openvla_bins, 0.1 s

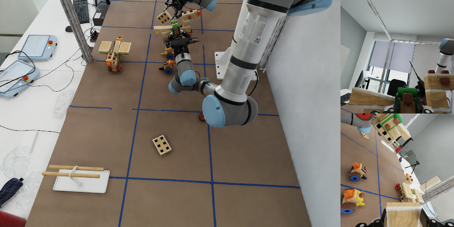R -16 -637 1395, -65 75 -7, -66 -61 -44, 63. L 30 -439 1134, -17 -92 35, 98 -21 -7, 32. Camera 1007, 0 -58 -82

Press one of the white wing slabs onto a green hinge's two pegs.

131 139 111 123 104 126 69 128 128 128 128 128 128 0
